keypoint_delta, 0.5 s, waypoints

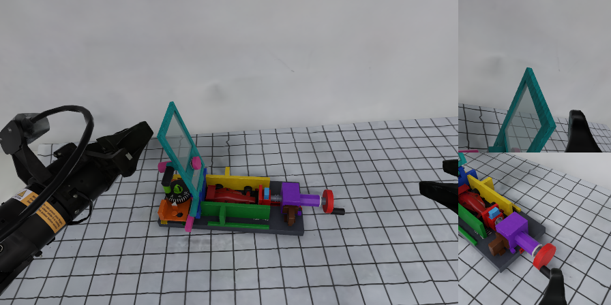R 304 341 263, -50 52 69, 81 0 59, 59. L -140 259 284, 46 8 89, 76 -55 -34, 35. Camera 577, -3 72 69, 100 4 0

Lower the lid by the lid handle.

R500501500495498497503499502 L503576490493551502493575472
